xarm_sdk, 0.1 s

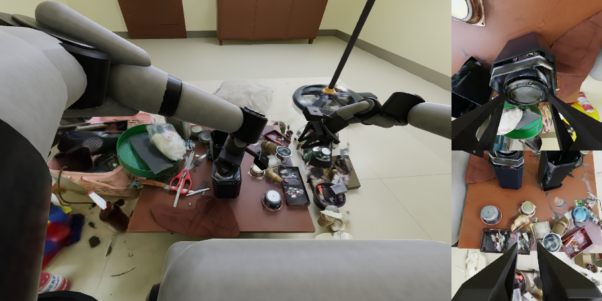R 492 -204 180, 5 59 -81, 99 5 10, 29. L 428 58 136, 8 27 -96, -95 30 0, 67. Base. Camera 66 62 578, 70 0 -72, 0 -100 1
right.set_servo_cartesian([492.3, -204.3, 180.4, 173.3, -35.6, 96.9])
right.set_gripper_position(272)
left.set_servo_cartesian([428.4, 58.0, 135.7, 179.9, 16.1, -107.4])
left.set_gripper_position(637)
base.move(0.0, 0.0, 0.0)

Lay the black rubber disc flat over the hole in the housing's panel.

right.set_servo_cartesian([492.4, -204.3, 180.3, 173.3, -35.6, 96.9])
right.set_gripper_position(280)
left.set_servo_cartesian([428.7, 57.1, 135.3, 180.1, 16.1, -107.3])
left.set_gripper_position(755)
